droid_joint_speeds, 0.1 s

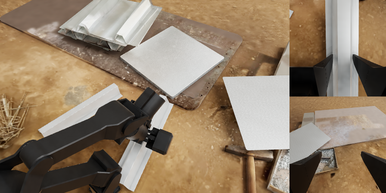R joints 0 69 74 -44 1 -1, 351 -257 294, 77 -3 -64, -2 -100 2, 86. L joints -2 44 24 -45 -9 -18, 181 271 61, 43 14 -89, 30 -95 0, 38. Camera -114 -11 723, 47 44 -76, 68 -73 0

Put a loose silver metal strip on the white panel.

[0.00, 0.00, 0.00, 0.00, 0.00, 0.00, 0.00, 0.01, 0.02, -0.02, 0.05, 0.01, 0.02, 0.70]
